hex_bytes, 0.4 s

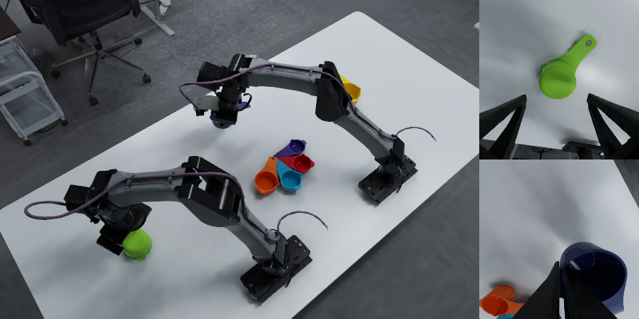R -48 964 761, -22 98 3, 4 -2 100, 4. L -279 974 396, 1 100 0, 46 0 89, 89. Camera 1059, 1 84 55, 100 -1 0

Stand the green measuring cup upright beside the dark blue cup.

6C15F286A7F97AD8A9FE9800800800800800800000
